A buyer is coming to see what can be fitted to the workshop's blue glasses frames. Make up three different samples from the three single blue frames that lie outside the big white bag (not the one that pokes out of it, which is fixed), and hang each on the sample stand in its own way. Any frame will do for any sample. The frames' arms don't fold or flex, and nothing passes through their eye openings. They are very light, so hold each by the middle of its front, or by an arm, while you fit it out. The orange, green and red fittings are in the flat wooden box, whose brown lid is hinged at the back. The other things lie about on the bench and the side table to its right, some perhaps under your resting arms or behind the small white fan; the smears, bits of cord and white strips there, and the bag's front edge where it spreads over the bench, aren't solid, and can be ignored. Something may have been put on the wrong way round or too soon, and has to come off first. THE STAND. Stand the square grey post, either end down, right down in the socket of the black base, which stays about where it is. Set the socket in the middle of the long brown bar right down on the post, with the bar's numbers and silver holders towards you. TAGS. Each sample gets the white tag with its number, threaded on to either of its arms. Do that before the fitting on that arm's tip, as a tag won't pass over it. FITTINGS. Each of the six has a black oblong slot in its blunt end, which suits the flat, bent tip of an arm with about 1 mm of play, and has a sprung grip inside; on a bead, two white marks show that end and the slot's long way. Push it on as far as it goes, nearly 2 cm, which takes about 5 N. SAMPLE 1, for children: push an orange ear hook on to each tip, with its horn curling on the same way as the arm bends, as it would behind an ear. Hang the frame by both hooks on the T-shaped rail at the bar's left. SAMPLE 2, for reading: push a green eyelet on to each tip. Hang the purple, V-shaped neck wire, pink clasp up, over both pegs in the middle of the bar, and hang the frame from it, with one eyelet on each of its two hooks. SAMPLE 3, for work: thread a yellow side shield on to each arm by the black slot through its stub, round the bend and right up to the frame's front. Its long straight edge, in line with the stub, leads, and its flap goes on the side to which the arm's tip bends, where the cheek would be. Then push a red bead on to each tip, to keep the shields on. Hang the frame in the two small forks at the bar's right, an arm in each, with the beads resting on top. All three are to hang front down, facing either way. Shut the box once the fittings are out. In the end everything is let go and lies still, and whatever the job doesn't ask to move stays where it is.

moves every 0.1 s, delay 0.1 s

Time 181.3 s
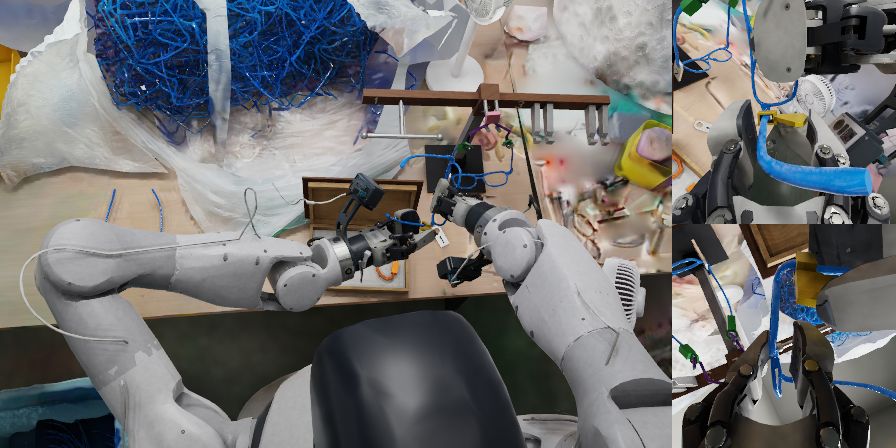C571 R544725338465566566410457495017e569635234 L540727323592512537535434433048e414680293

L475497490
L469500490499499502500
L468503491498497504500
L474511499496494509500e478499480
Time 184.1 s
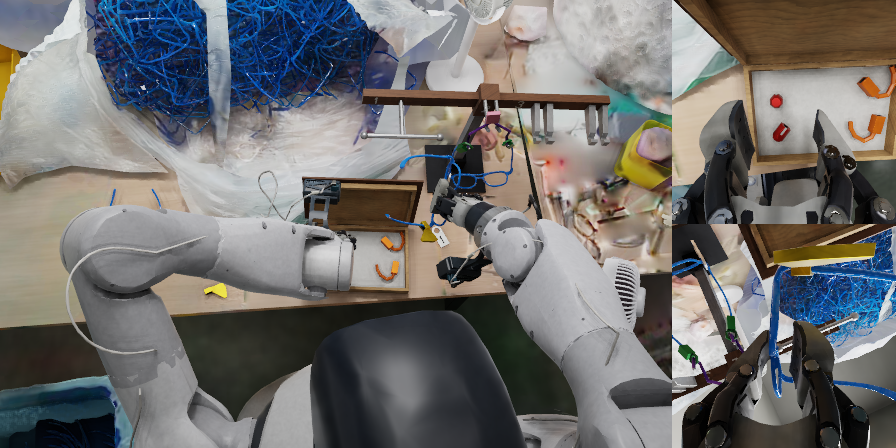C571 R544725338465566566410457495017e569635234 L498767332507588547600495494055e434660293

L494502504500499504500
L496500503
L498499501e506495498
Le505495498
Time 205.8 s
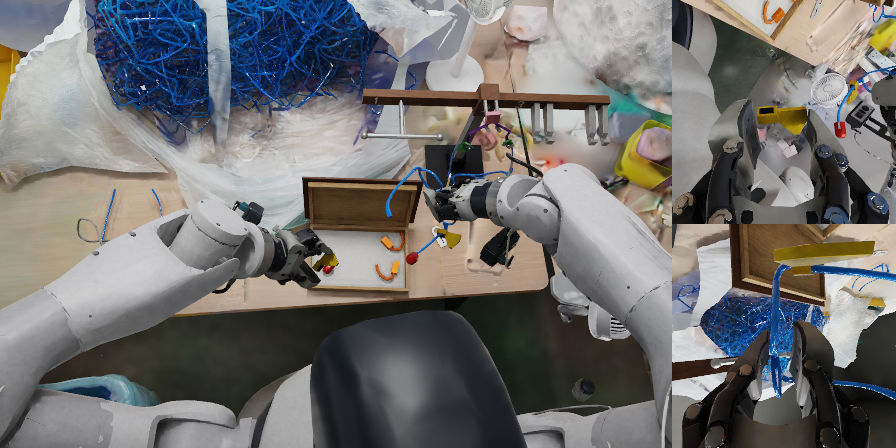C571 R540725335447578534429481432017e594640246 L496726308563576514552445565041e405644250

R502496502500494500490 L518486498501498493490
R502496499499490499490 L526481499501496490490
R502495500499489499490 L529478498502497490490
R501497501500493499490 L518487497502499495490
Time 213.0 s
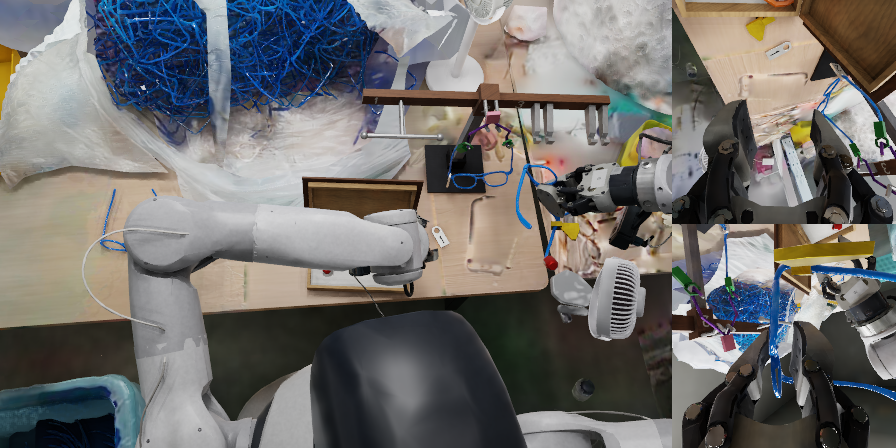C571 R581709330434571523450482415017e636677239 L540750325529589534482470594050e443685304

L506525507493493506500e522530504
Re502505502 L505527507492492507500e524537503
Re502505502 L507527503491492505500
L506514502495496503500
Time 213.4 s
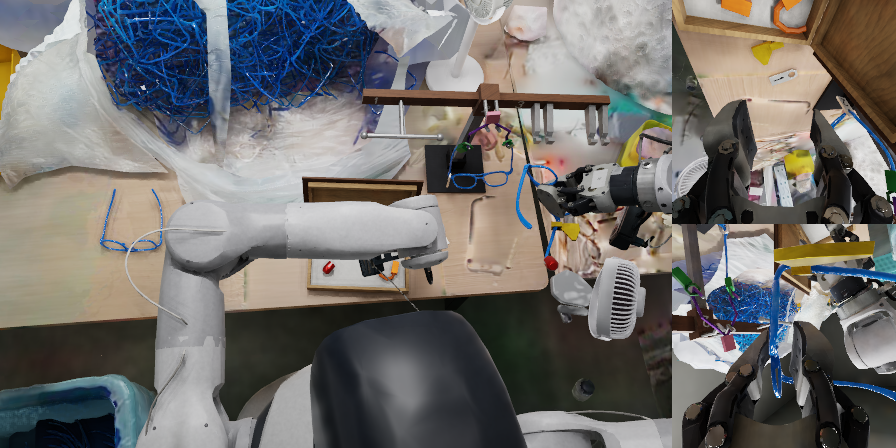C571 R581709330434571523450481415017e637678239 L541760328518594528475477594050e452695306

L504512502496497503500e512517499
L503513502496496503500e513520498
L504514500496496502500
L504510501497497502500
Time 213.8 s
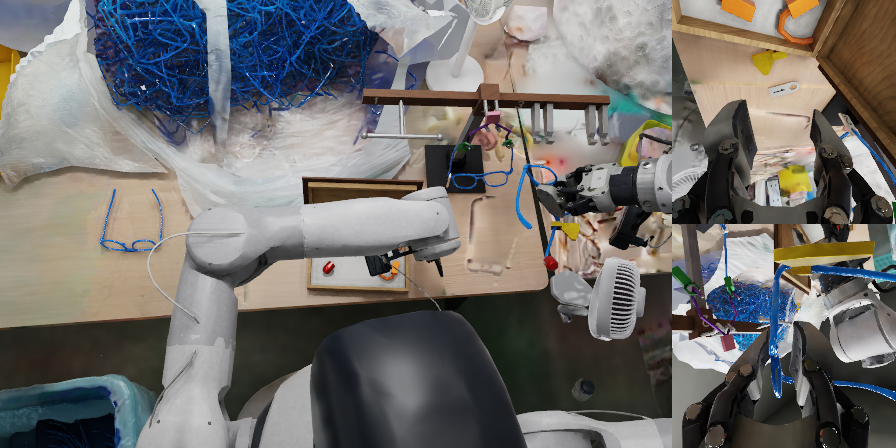C571 R581709330434571523450482415017e637678239 L543766330511597522470482594050e458701305

L502508501497498502500
L501508500497498502500
L501507500498498502500e507510498
L502507500498499502500e507511498
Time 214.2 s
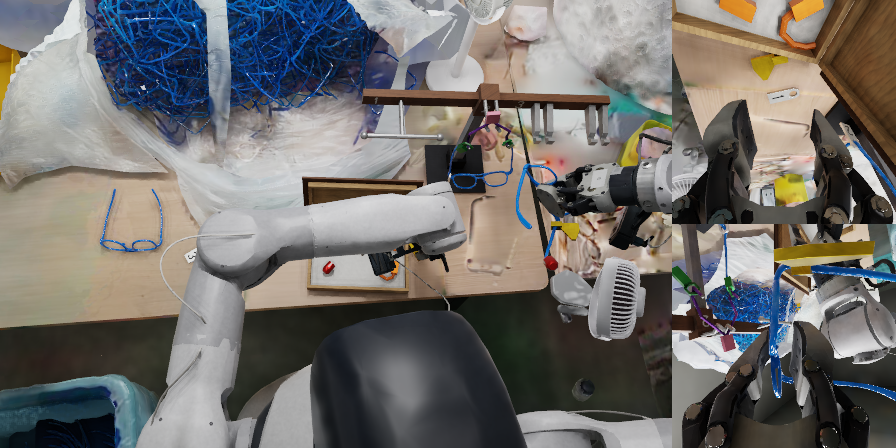C571 R581709330434571523450482415017e637678239 L544769331507598520467484593050e462703305

L503506498497499501500
L502505500
L502503499
L501502498
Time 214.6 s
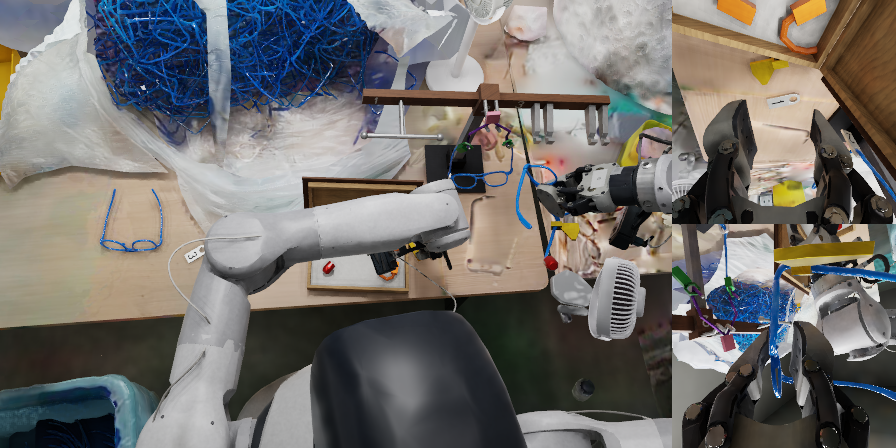C571 R581709330434571523450482415017e637678239 L544771332506598518466485593050e464706304

L501501498
L501501498
L501501498
L501501498
L501501498
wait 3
L499514499498499504500
L498524498497500506500
L497526497498500506500
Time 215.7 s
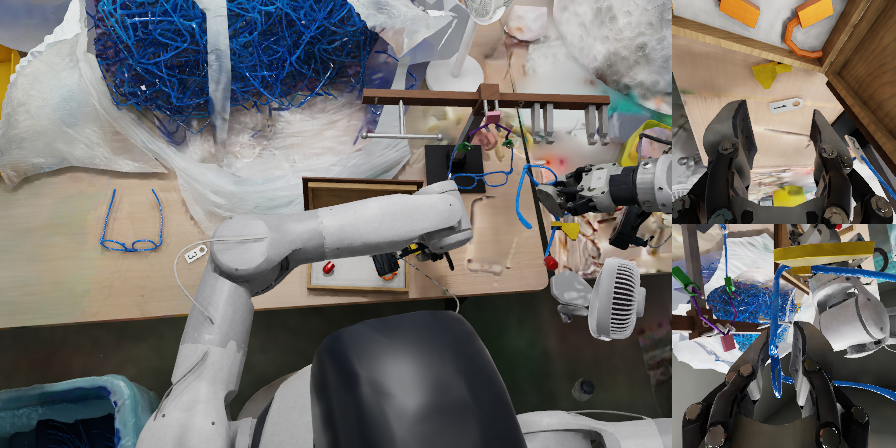C571 R581709330434571523450482415017e637678239 L544773331504599517466486593050e466706304

L497521498498500505500
L498512499499500503500
L499509500
L499510501
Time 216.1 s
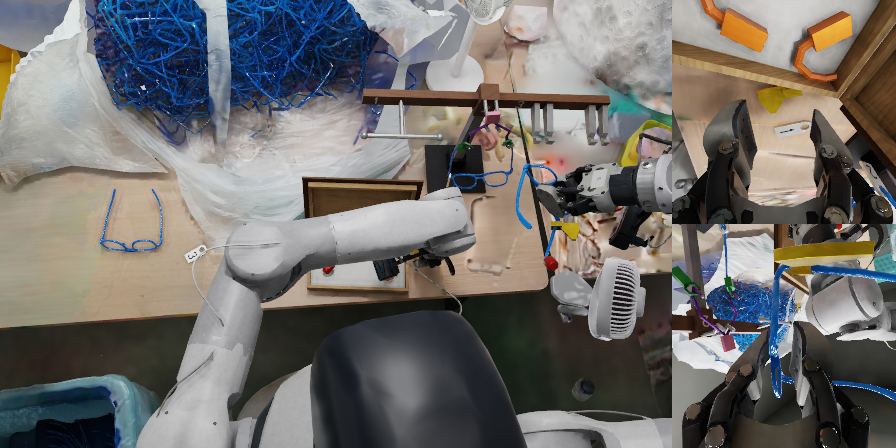C571 R581709330434571523450482415017e637678239 L544782330497599514468486594050e470710302

L499511500
L499508501e501509498
L500507501e502508498
L501505499
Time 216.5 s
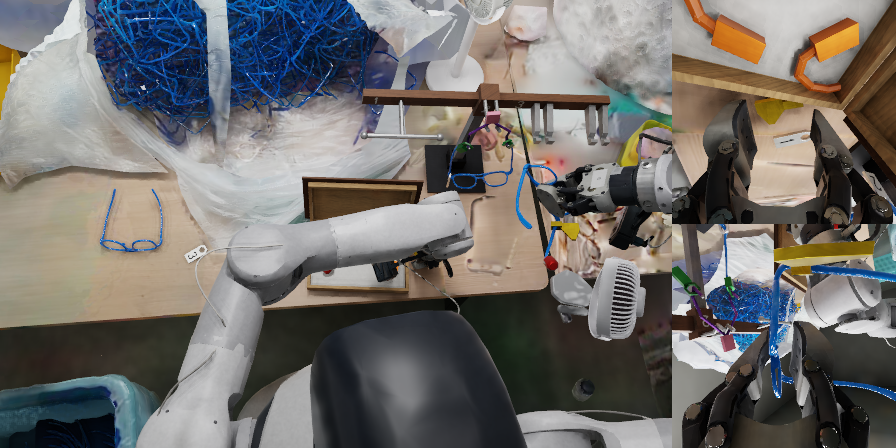C571 R581709330434571523450482415017e637678239 L543785330497599514467485593050e470712301

L500503500
L499504500
L499504501
L499504501
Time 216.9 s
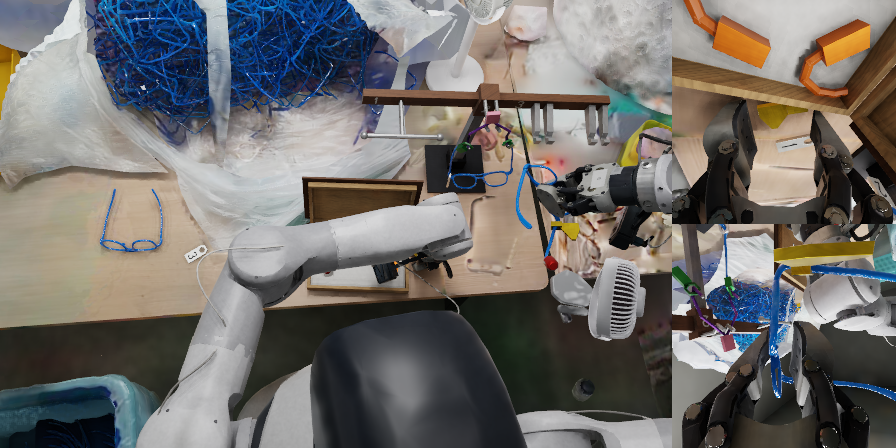C571 R581709330434571523450482415017e637678239 L544787330497599514467486593050e470713301

L499505501
L499505500
L499505500
L498505500
L498505500
L498505500
L498505500
L498505500
L498505500
L498505500
L498505500
L498505500
L498505500
L498505500
L498503500500500501495
L498501500500500501495
L498501500500500501494
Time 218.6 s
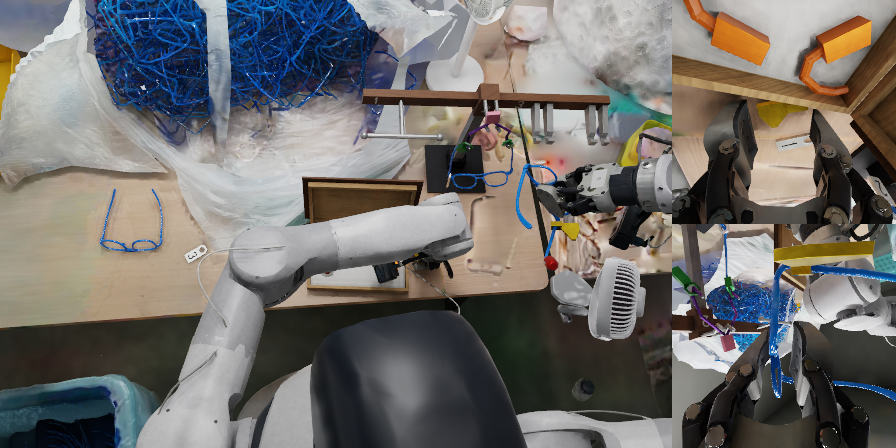C571 R581709330434571523450482415017e637678239 L544787330497599514467486593048e471713301

L498501501500500501494
L497501501500500501494
L497501502500500500494
L497501502500500500494
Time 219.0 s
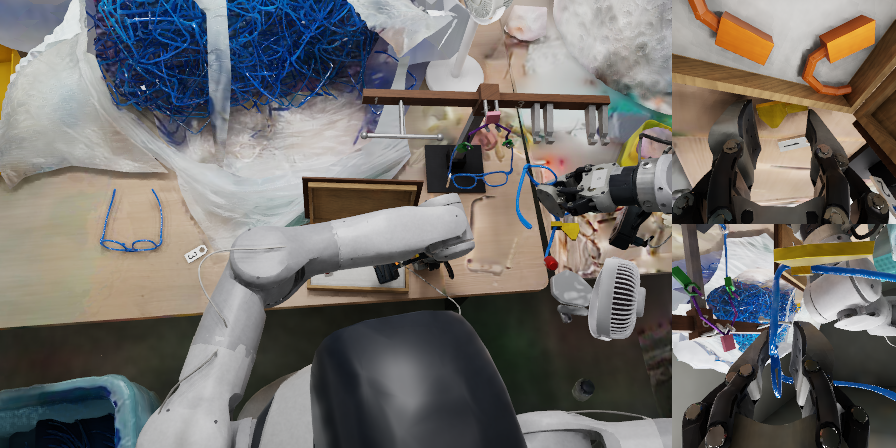C571 R581709330434571523450482415017e637678239 L544787330497599514468486594041e471713301

L497501502500500501495
L498501501500500501495
L498501501500500500507
L498501502
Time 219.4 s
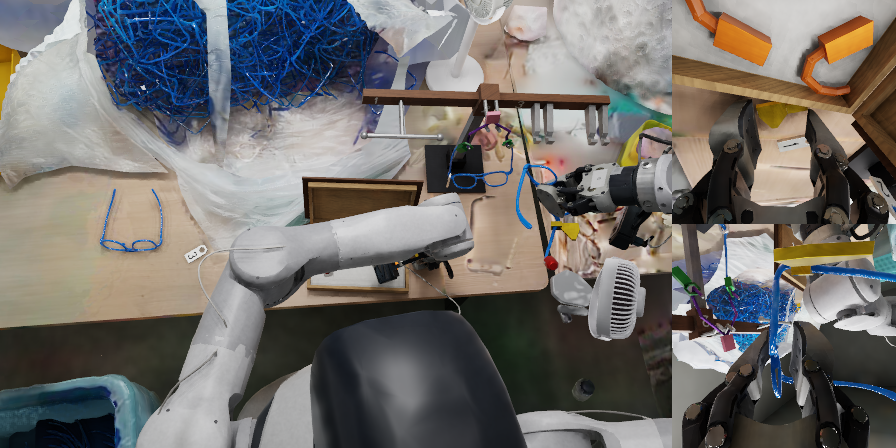C571 R581709330434571523450482415017e637678239 L544787330497599514468486594041e471713301

L498501501
L498501501
L498501501
L498501501
L499487501
L500474501
L496464497
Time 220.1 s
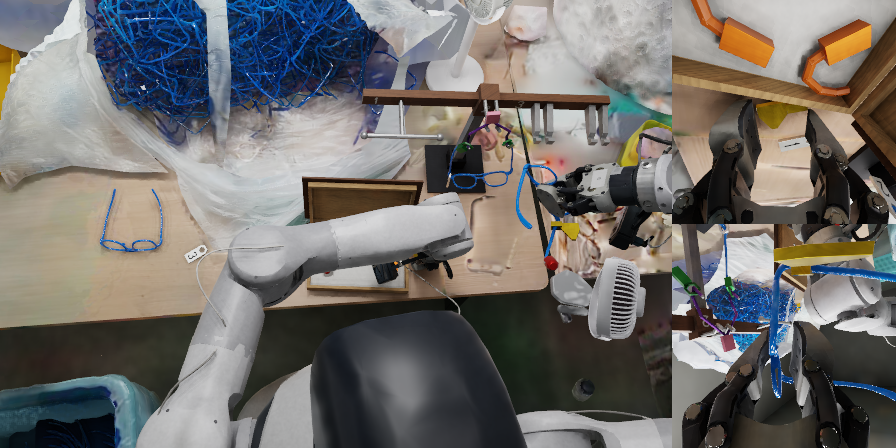C571 R581709330434571523450482415017e637678239 L544786329497599513468487594041e470713301

L489462493502501500500
L479470490502502500500
L474478488503502500500
L470482488503502500500
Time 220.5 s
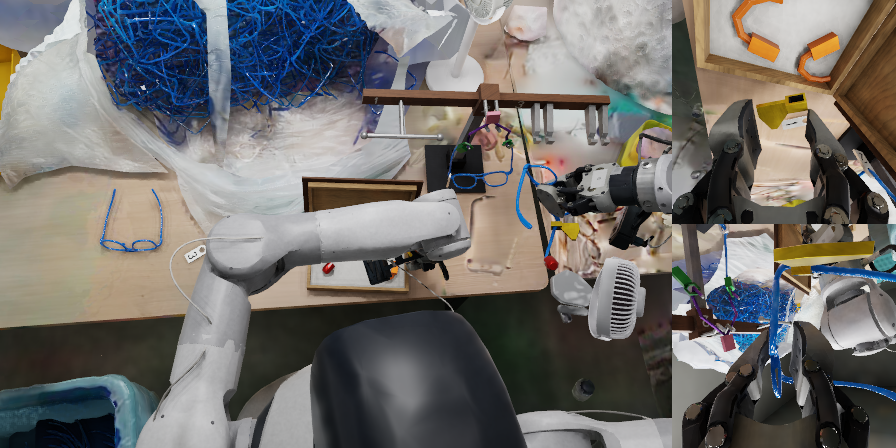C571 R581709330434571523450482415017e637678239 L538773325497599514469486594041e463706304

L482488492502503500500
L480489495502502501500
L472489492502502501500
L466487493502503500500
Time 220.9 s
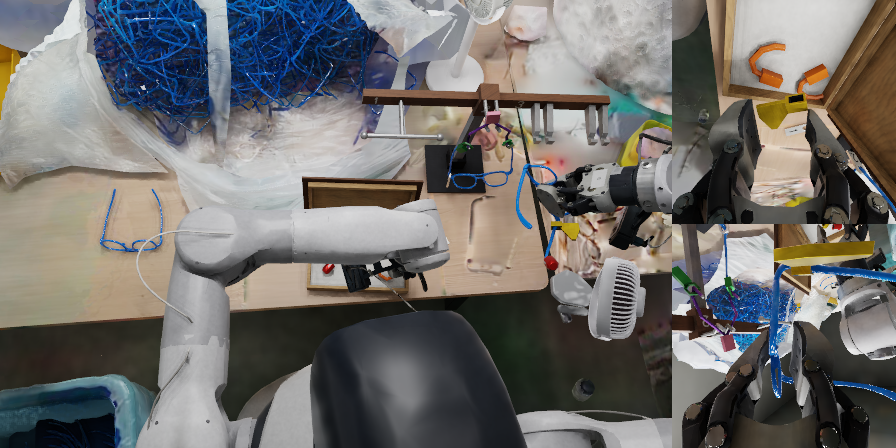C571 R581709330434571523450482415017e637678239 L528769321497599516472484594041e452701306

L479491495
L478492497501502500500
L471492496
L464492496502502500500
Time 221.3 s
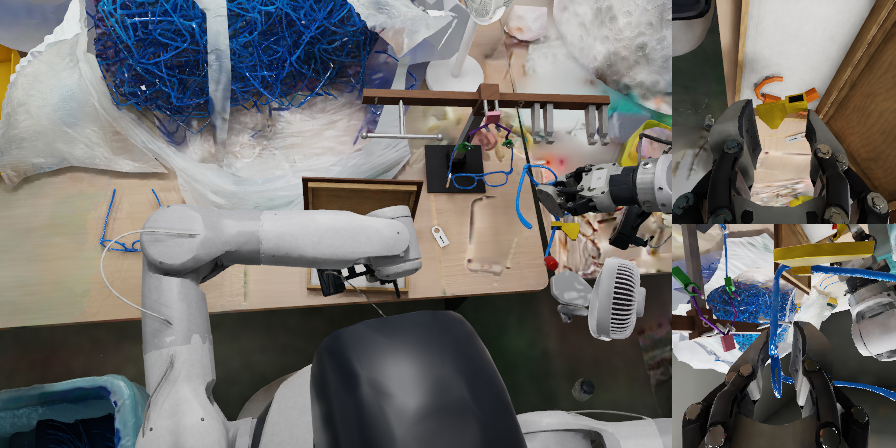C571 R581709330434571523450482415017e637678239 L519766318497599517474483595041e442698305

L478494497
L478496500501502501500
L470497501501503501500
L463498502501502500500
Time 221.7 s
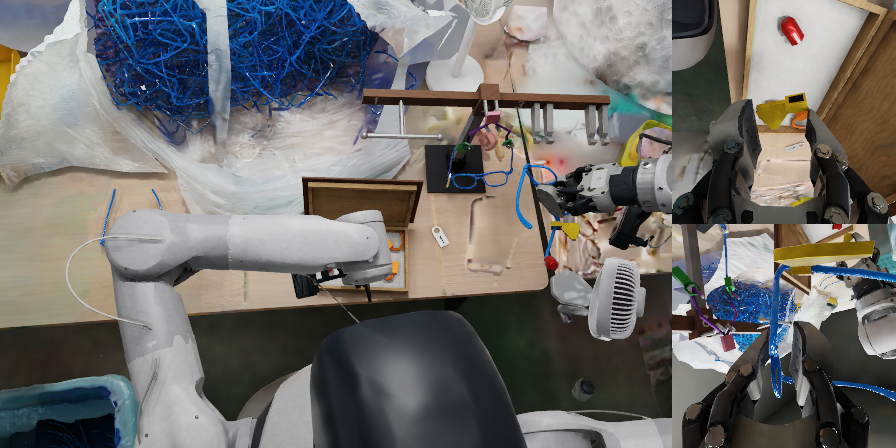C571 R581709330434571523450482415017e637678239 L505765317497598518477482596041e430696302

L477498501e477489491
L478501503500502500500e479490490
L470502507
L463504508500501500500
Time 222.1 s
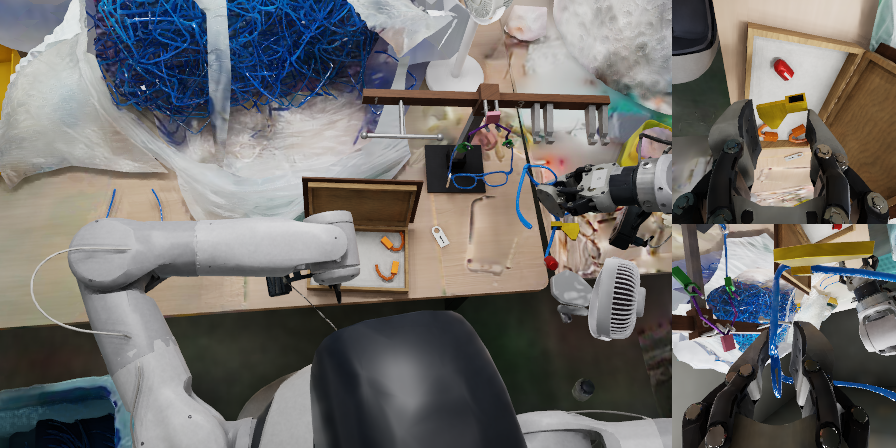C571 R581709330434571523450482415017e637678239 L494765317497598518480482596041e419694298

L478502504
L478505505499501500500
L473508508499503500500
L465510511
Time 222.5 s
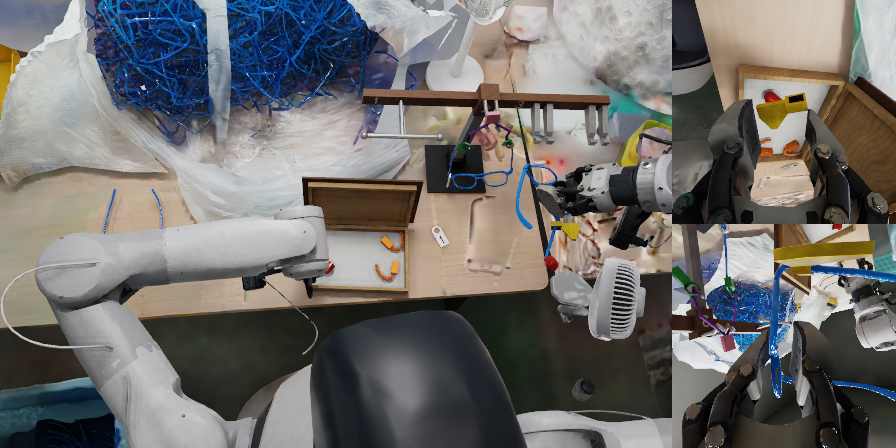C571 R581709330434571523450482415017e637678239 L485767319498598517482483597041e410694293

L479506506499500500500
L480509508499501499500
L476513513499502499500e485498486
L469515515498500500500e485499485
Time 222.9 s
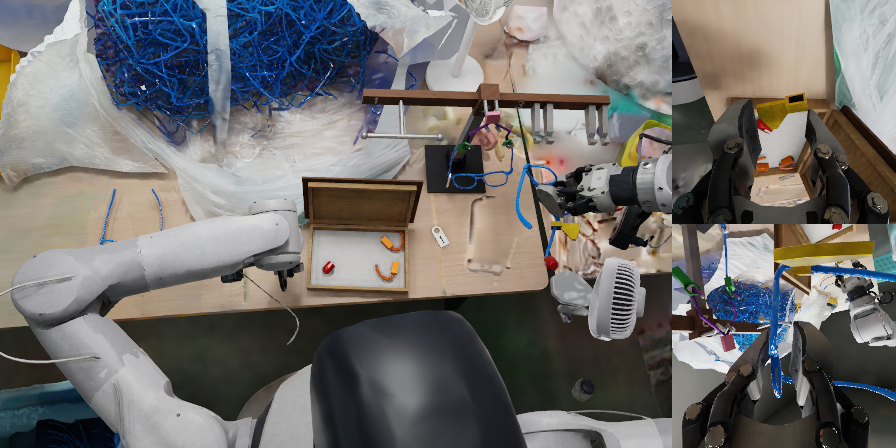C571 R581709330434571523450482415017e637678239 L473771323500599516485484598041e402695286

L479508511
L487510509
L492516507
L491517506499500500500
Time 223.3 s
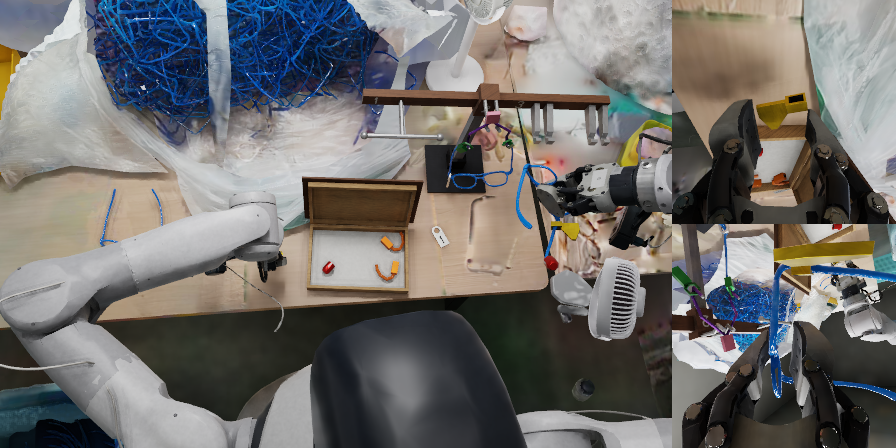C571 R581709330434571523450482415017e637678239 L466777328500599515486485598041e398696283

L493512504
L496510503
L499509501
L500508500
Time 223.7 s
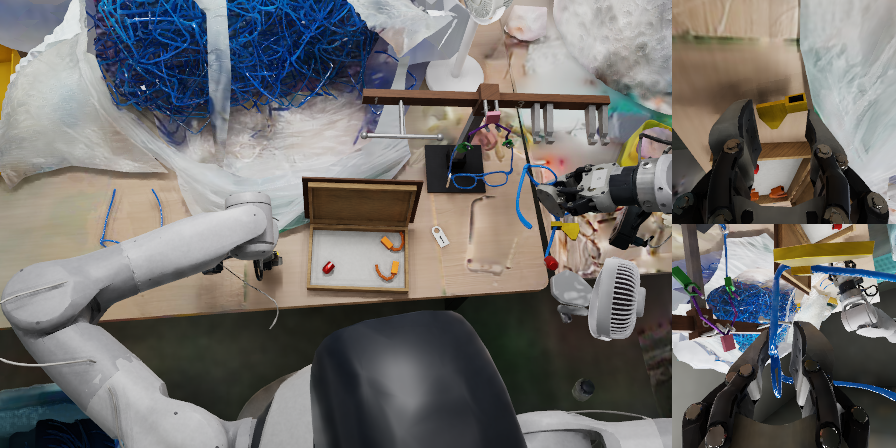C571 R581709330434571523450482415017e637678239 L464781329500599514486486598041e398698283

L501507501
L500506501
L500505501
L501505501
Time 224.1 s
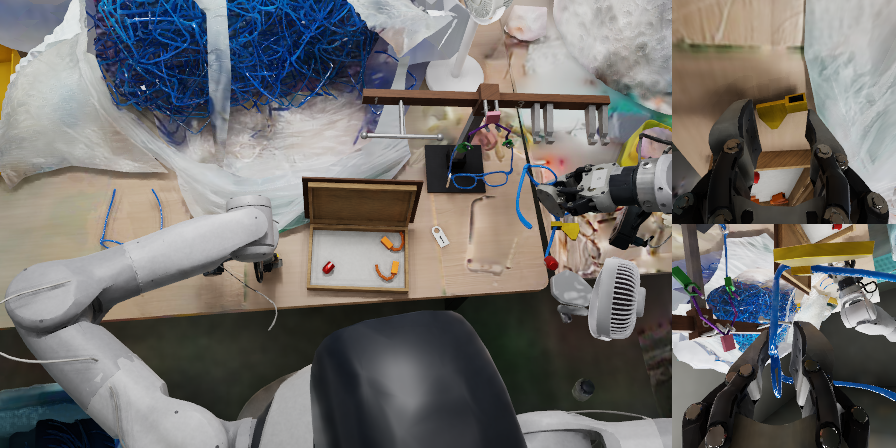C571 R581709330434571523450482415017e637678239 L463785329500599514486486598041e398699283

L501506501
L501503501
hold
hold
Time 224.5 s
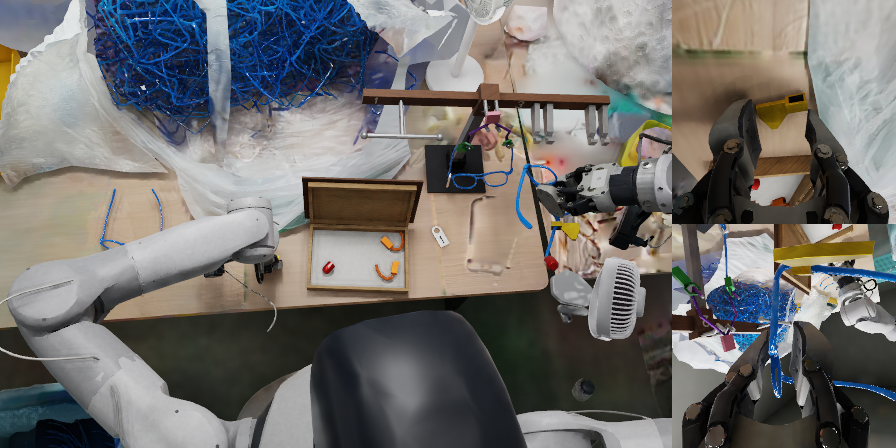C571 R581709330434571523450482415017e637678239 L463787329500599514486486598041e399700283

hold
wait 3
L500499501500500499514
L500500500500500499513
L499500500500500500509
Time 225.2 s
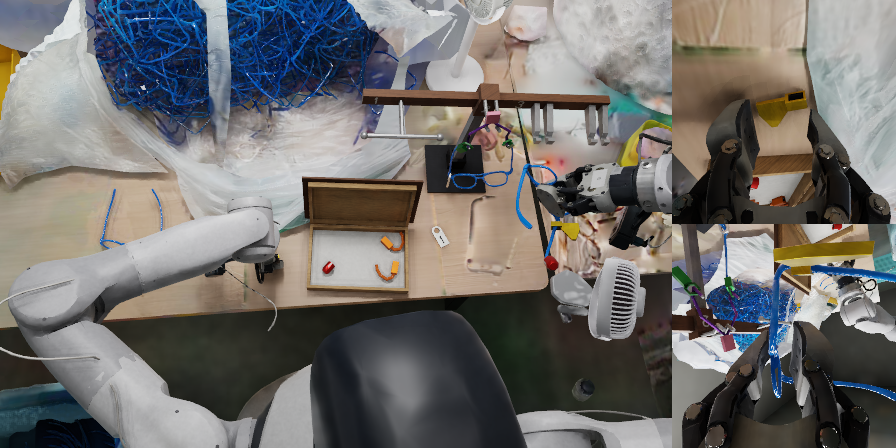C571 R581709330434571523450482415017e637678239 L464787329500599514486486598045e399700283

hold
hold
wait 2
L499489500500503501500
L500478500500506502500
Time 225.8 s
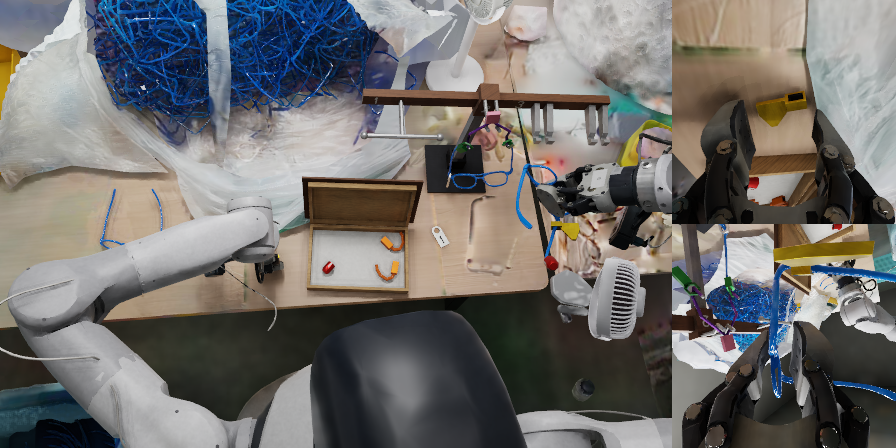C571 R581709330434571523450482415017e637678239 L464787329500599514486486598053e399700283

L501476502501512503500
L501482502501517504500
L500486501501518504500
L500487500500518505500
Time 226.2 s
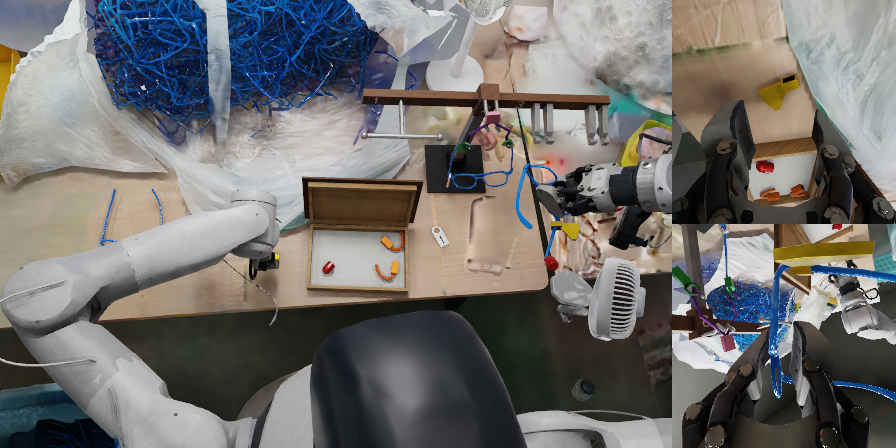C571 R581709330434571523450482415017e637678239 L463779329498599514506487599053e399696283

L500488499500518505500
L501488500500518505500
L501492500499534506500
L502497501498550507500e515452506
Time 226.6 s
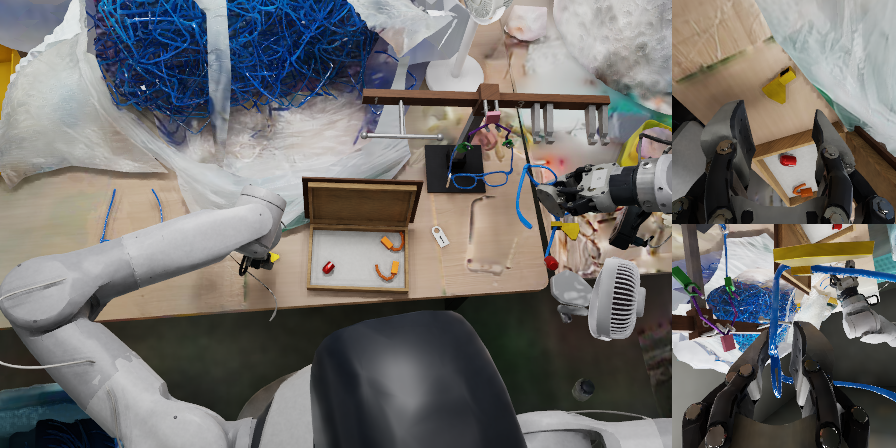C571 R581709330434571523450482415017e637678239 L463774329494599514538489592053e400692284

L501499499496553507500e535415508
L492498498496560512500e540415505
L484498496495570516500e543422501
L479498493493579519500e547427499
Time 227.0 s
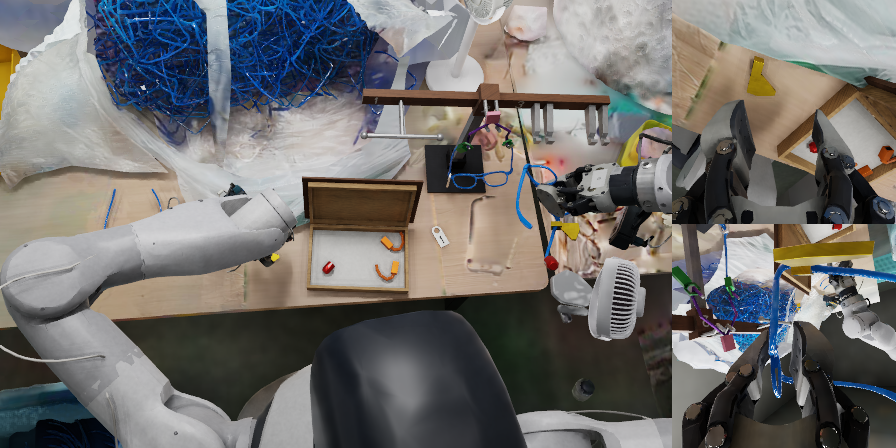C571 R581709330434571523450482415017e637678239 L469774330501598517575488565053e405680286

L474498491493588523500e548433497
L468498488492594527500e547441495
L462499486493598530500e542452494
L459499487494598532500e535462494
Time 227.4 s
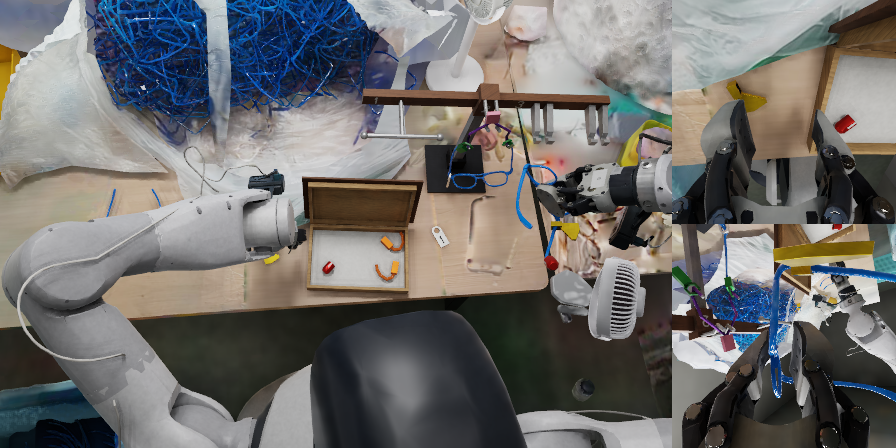C571 R581709330434571523450482415017e637678239 L474774332508598519599491507053e415665287

L461499489495595530500e526473495
L467498493496589527500e519482496
L476498496497557519500e511490498
L486499498498523510500
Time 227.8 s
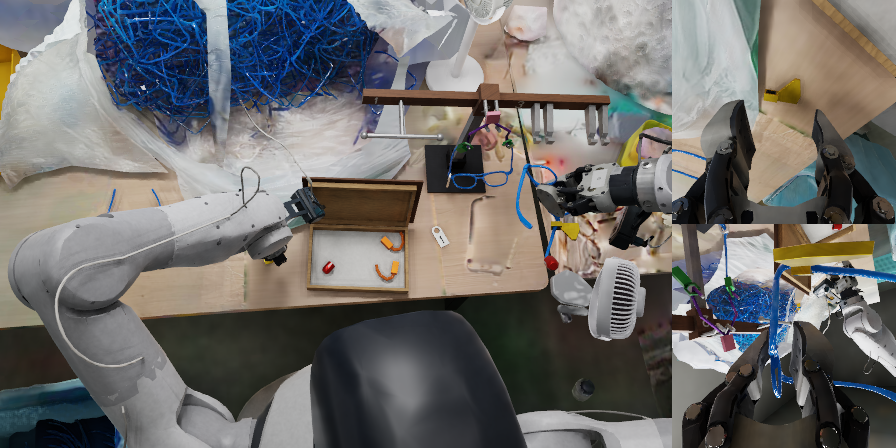C571 R581709330434571523450482415017e637678239 L468774329499599514554512417053e423656286

L496499499499504502500
hold
hold
hold
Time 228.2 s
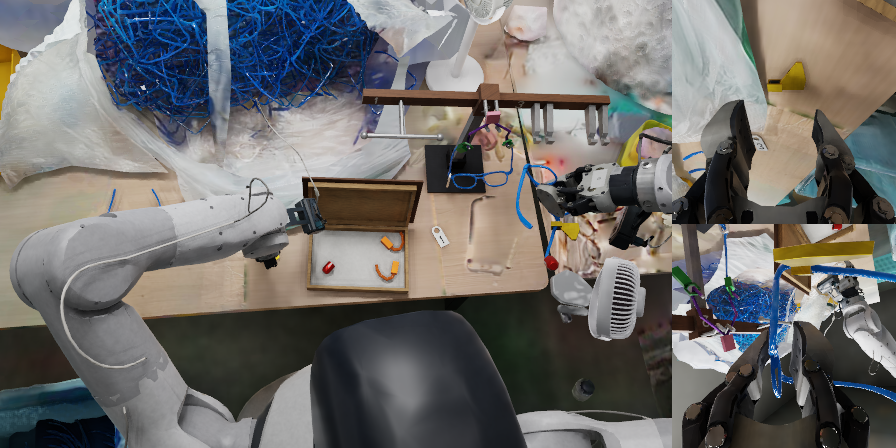C571 R581709330434571523450482415017e637678239 L464774327493599513534514407053e425655286

L500510502
L501519503
L501523500499501501500
L500519499
L500516499
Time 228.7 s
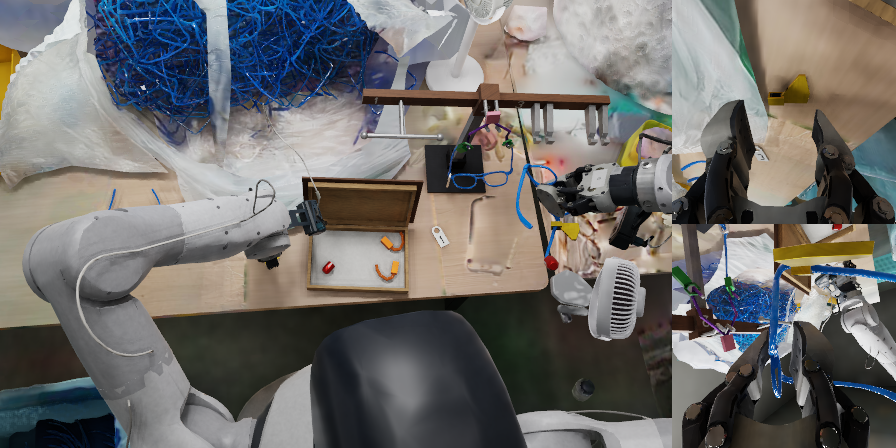C571 R581709330434571523450482415017e637678239 L465780329493599513533515407053e426658289

L500513499
L500511499
L500509499e497509504
L500506499e496507503
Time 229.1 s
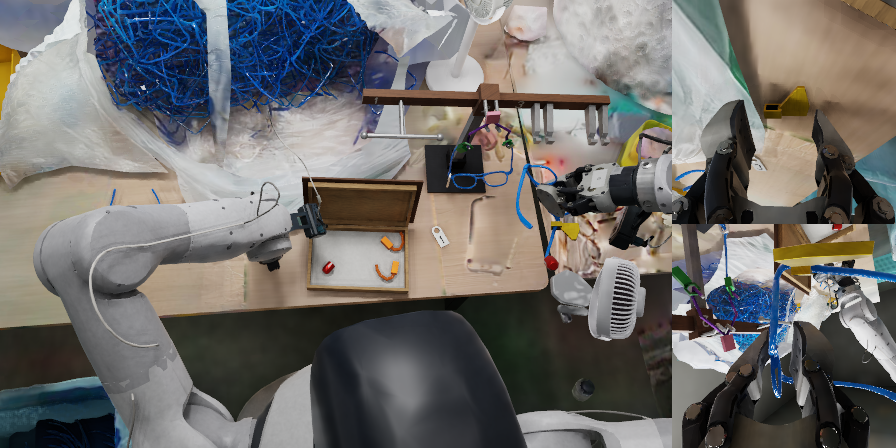C571 R581709330434571523450482415017e637678239 L465784329493599513533515407053e428661291

L501505498
L500505499
L500505499
L500505499
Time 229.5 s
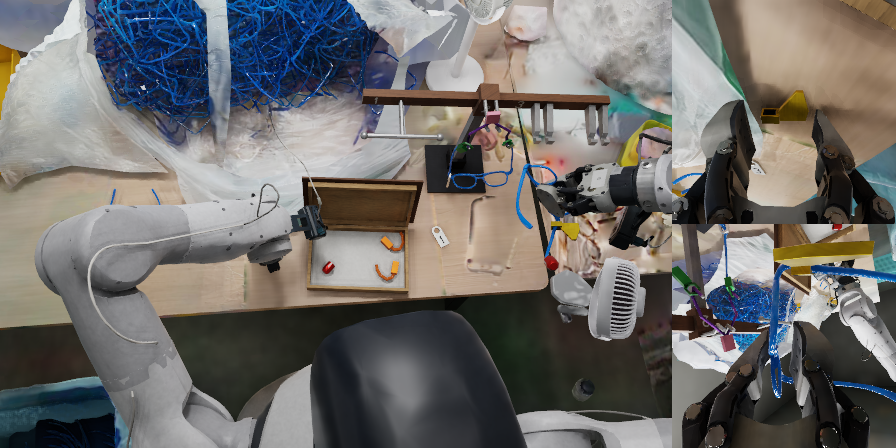C571 R581709330434571523450482415017e637678239 L465786329493599513533515407053e427663292

L500505499
L500505499
L500504499
L500503499
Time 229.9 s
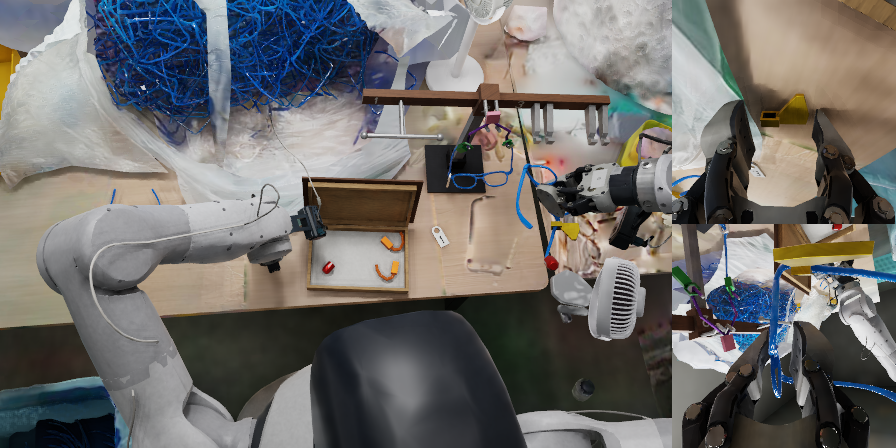C571 R581709330434571523450482415017e637678239 L465787329493599513533515407054e427664293

L500503498
L500503498
L500503498
L500503498
L500503498
L500503498
L500503498
L500503498
L500503498
L500503498
L500503498
L500501498500500500495
L500500498500500500495
L500500499500500500494
L499500500500500500494
L499500500500500500494
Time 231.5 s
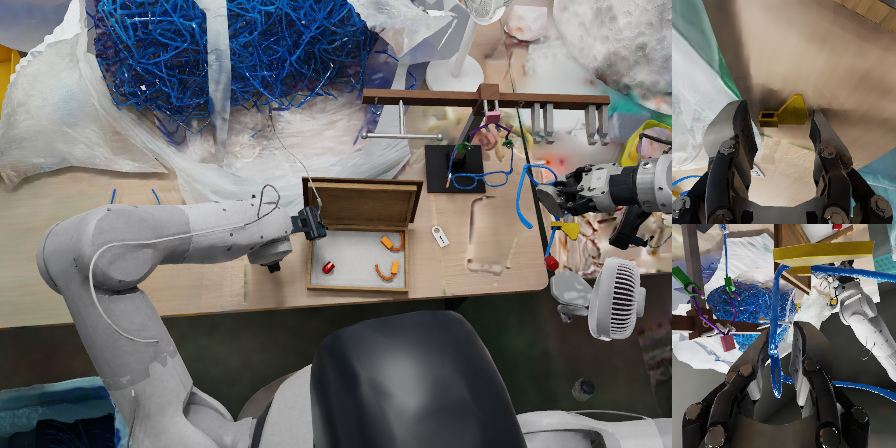C571 R581709330434571523450482415017e637678239 L465787329493599513533514407049e427663293

L500500499500500500494
L500500499500500500494
L500500500500500500494
L500500500500500500494
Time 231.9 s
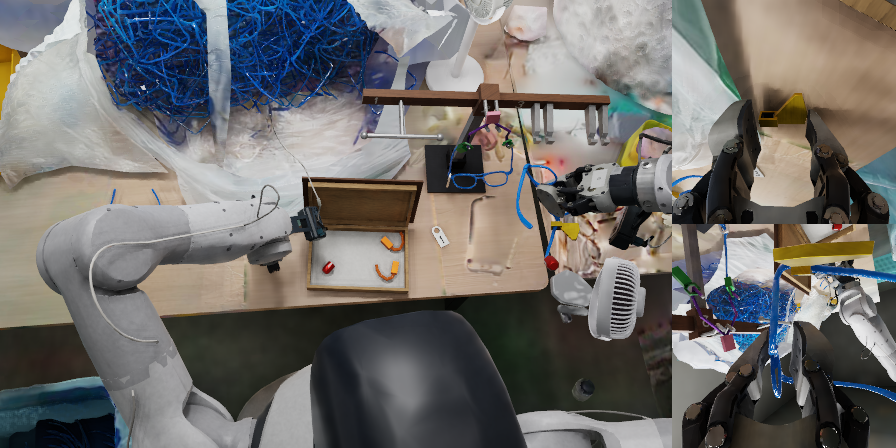C571 R581709330434571523450482415017e637678239 L465787329493599513533514407042e427663293

L500500500500500500495
L500497500502501493495
L500494499505502485507
L497496497505502483500
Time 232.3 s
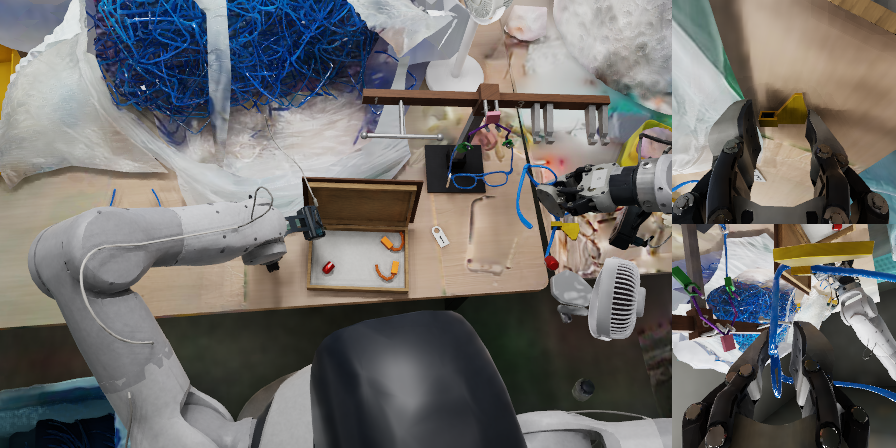C571 R581709330434571523450482415017e637678239 L465786329501599516532515407041e423664291

L498499496504502483500
L498499497505502482500
L498499497505502482500e460517475
L497499496504502483500e462520475
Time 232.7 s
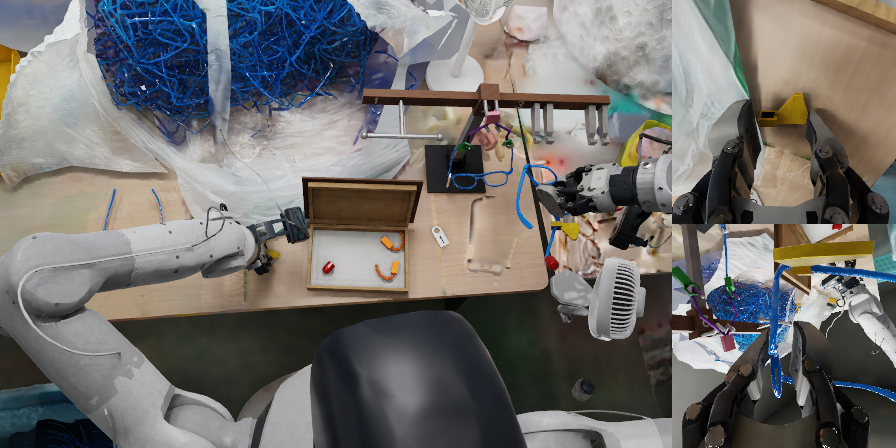C571 R581709330434571523450482415017e637678239 L465785329524594523532515406041e409666283

L498500496504501482500
L498501495504501482500
L497502496504502483500
L496502497505502483500
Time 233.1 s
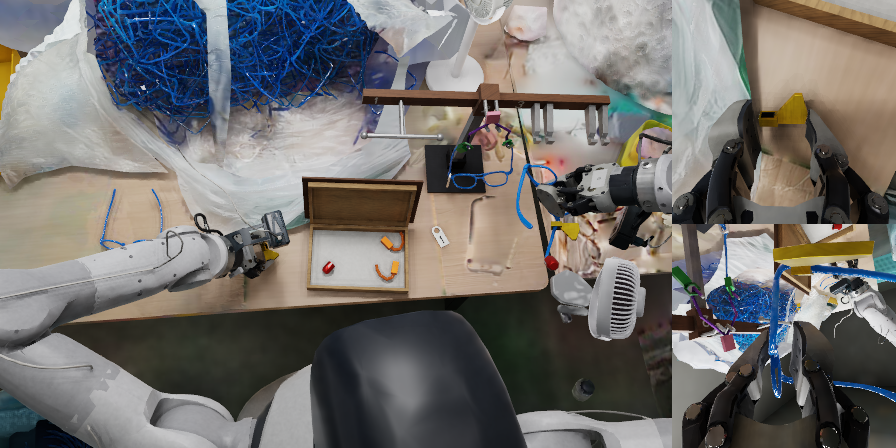C571 R581709330434571523450482415017e637678239 L465783329549582529532514406041e395673273

L496503497505501483500
L496503497504501483500
L496502497504502483500
L496501498504502484500e492523494
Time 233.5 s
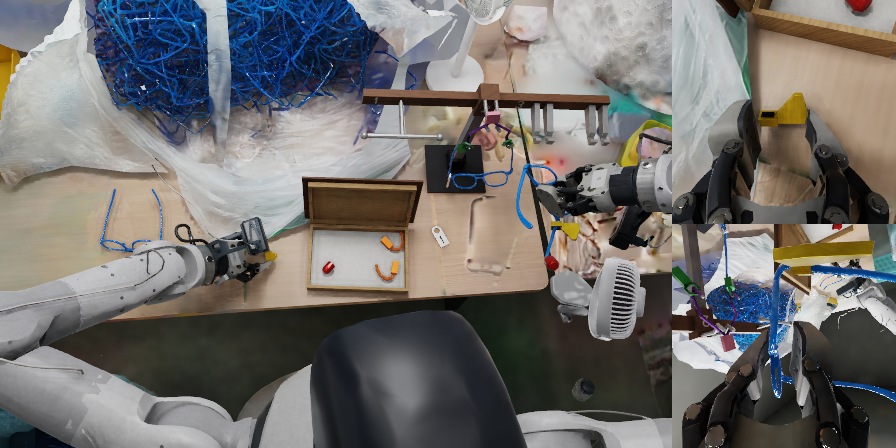C571 R581709330434571523450482415017e637678239 L465782328572561533531514406041e389682267

L496501498504502484500e495523498
L496499499505501483500
L496501498505502483500
L497504497504503483500
